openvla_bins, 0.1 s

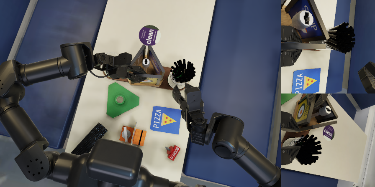R 170 -23 992, -13 -56 82, 98 -19 2, 33. L 10 -80 1097, 71 16 68, -6 98 -17, 14. Camera 1259, -1 -17 -98

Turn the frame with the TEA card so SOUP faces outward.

128 128 128 128 128 128 80 125 127 128 128 130 142 0
